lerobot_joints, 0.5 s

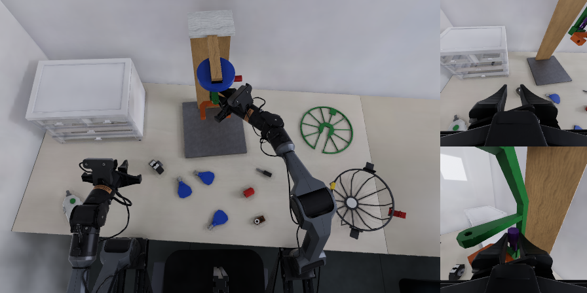R joints 14 112 -91 -74 -33 68, 493 22 325, 60 79 -12, 80 -60 0, 20. L joints -1 42 -42 -1 42 2, 240 302 286, 79 2 -61, 2 -100 0, 25. Camera -6 -3 1088, 37 0 -93, 6 -100 2
{"right_j1.pos": 14.4, "right_j2.pos": 111.7, "right_j3.pos": -91.2, "right_j4.pos": -74.2, "right_j5.pos": -33.2, "right_j6.pos": 68.3, "right_grip.pos": 21, "left_j1.pos": -1.3, "left_j2.pos": 41.7, "left_j3.pos": -42.0, "left_j4.pos": -1.4, "left_j5.pos": 42.5, "left_j6.pos": 1.9, "left_grip.pos": 25}

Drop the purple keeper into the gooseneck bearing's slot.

{"right_j1.pos": 14.5, "right_j2.pos": 111.9, "right_j3.pos": -90.2, "right_j4.pos": -73.5, "right_j5.pos": -33.7, "right_j6.pos": 67.2, "right_grip.pos": 0, "left_j1.pos": -1.3, "left_j2.pos": 41.7, "left_j3.pos": -42.0, "left_j4.pos": -1.4, "left_j5.pos": 42.5, "left_j6.pos": 1.9, "left_grip.pos": 25}
